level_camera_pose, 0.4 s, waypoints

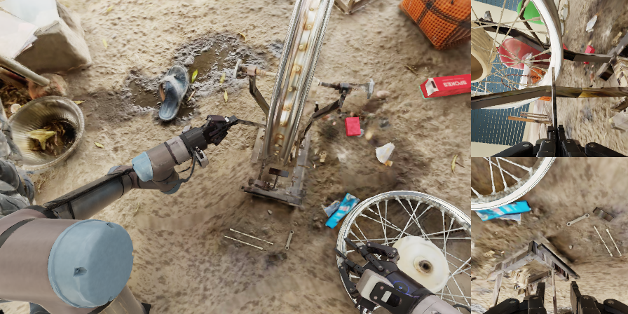R 218 596 -50, -38 77 51, -80 0 -60, 31. L -54 642 322, 82 17 55, -4 97 -24, 5. Camera 851, -7 95 30, 100 7 0
R555649238462577551420500440031 L486660331582517555496597476005

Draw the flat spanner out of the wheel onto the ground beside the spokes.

R555649238462577552420500440031 L478673300574554540478576439000
